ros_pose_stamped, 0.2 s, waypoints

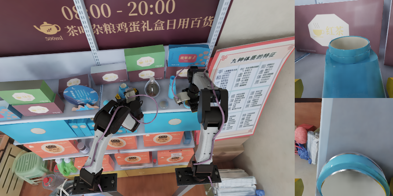R 376 -280 13, -4 0 -100, 98 19 -4, 86. L 472 95 38, 91 41 2, 41 -91 -4, 82. Camera -153 -19 867, 57 -2 -82, -7 -100 -3
right_pose: {position: {x: 0.3763, y: -0.2803, z: 0.0133}, orientation: {x: -0.635, y: -0.772, z: 0.011, w: 0.016}}
right_gripper: {position: 0.0855}
left_pose: {position: {x: 0.4720, y: 0.0952, z: 0.0378}, orientation: {x: -0.688, y: -0.132, z: -0.694, w: 0.166}}
left_gripper: {position: 0.0821}

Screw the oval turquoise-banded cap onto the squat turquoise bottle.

right_pose: {position: {x: 0.3829, y: -0.2767, z: 0.0146}, orientation: {x: -0.636, y: -0.771, z: 0.002, w: 0.001}}
right_gripper: {position: 0.0859}
left_pose: {position: {x: 0.4775, y: 0.0899, z: 0.0421}, orientation: {x: -0.684, y: -0.134, z: -0.701, w: 0.153}}
left_gripper: {position: 0.0825}
